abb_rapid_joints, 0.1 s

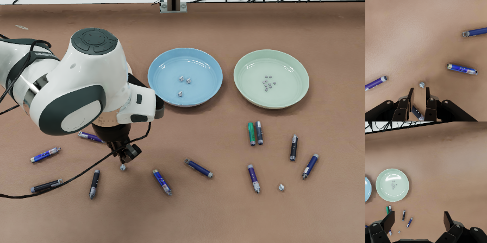R joints 11 9 -4 -94 0 108 16, 630 -442 383, 9 0 -100, -15 -99 -1, 88. L joints -30 27 -13 -117 8 142 -3, 432 124 60, 0 -1 -100, -71 -70 1, 25. Camera -8 -2 854, 55 -1 -83, -1 -100 1
T_ROB_R: MoveAbsJ [10.6,8.7,-3.6,-93.5,-0.1,107.6,15.8], vmax, fine, tool0;
T_ROB_R: g_MoveTo 88.3;
T_ROB_L: MoveAbsJ [-30.1,26.9,-12.5,-117.5,8.0,142.1,-2.7], vmax, fine, tool0;
T_ROB_L: g_MoveTo 24.9;

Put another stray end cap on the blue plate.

T_ROB_L: MoveAbsJ [-30.3,25.3,-12.6,-120.1,8.3,142.9,-3.2], vmax, fine, tool0;
T_ROB_L: g_MoveTo 25.4;
